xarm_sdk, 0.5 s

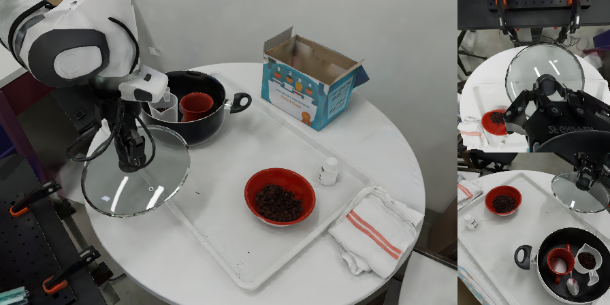R 363 7 164, -8 0 -100, 3 100 0, 45. Camera 197 -524 711, 44 54 -72, 78 -62 2
arm.set_servo_cartesian([363.0, 6.7, 164.3, -179.8, -4.7, 178.5])
arm.set_gripper_position(457)

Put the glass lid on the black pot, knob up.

arm.set_servo_cartesian([421.6, 57.2, 212.7, -180.2, -7.5, 179.6])
arm.set_gripper_position(51)
